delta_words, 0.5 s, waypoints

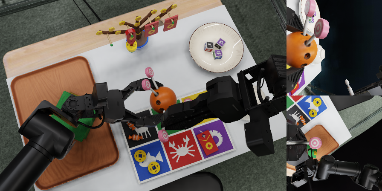R 55 627 110, -75 63 -20, -65 -66 37, 5. L 59 758 194, 96 21 18, 18 0 -98, 76. Camera 877, 0 96 26, 100 0 0

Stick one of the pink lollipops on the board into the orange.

R left 6 down 48 near 3 tipnear 4 cw 5 tipleft 6 close 5 L right 0 tipaway 0 close 41
